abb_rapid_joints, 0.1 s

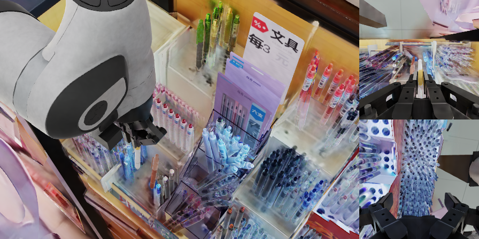R joints 0 -40 -1 -154 0 112 46, 324 -236 294, -3 2 -100, -100 3 4, 85. L joints -12 -29 11 -155 6 126 137, 367 217 236, -1 0 -100, 16 99 0, 8. Camera 115 -21 914, 41 25 -88, 50 -86 -1
T_ROB_R: MoveAbsJ [-0.3,-40.0,-1.1,-154.0,0.0,112.0,45.8], vmax, fine, tool0;
T_ROB_R: g_MoveTo 84.9;
T_ROB_L: MoveAbsJ [-12.5,-28.6,10.9,-154.9,6.1,126.3,137.3], vmax, fine, tool0;
T_ROB_L: g_MoveTo 8.3;

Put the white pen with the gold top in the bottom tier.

T_ROB_L: MoveAbsJ [-12.7,-26.3,11.3,-156.0,6.4,130.2,137.6], vmax, fine, tool0;
T_ROB_L: g_MoveTo 0.0;
